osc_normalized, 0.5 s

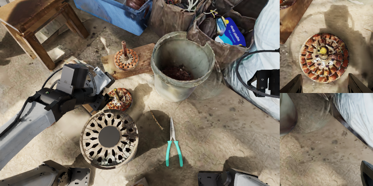R 278 -351 319, 48 -1 -88, 2 -100 2, 98. L 309 154 148, 44 -42 -80, -69 -73 0, 54. Camera 52 0 723, 42 3 -91, 4 -100 -2

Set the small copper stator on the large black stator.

[0.000, 0.000, 0.000, 0.000, 0.000, 0.000, -1.00, 0.137, -0.095, -0.248, -0.002, 0.003, 0.002, -0.13]
